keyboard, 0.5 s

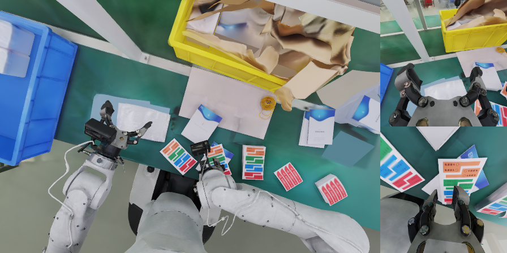R 72 761 -234, 1 100 1, 95 -1 30, 36. L -182 574 -10, 42 29 86, 90 1 -44, 120. Camera 782, -1 100 -10, 100 1 0

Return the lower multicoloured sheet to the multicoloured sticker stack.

R> a1 f5
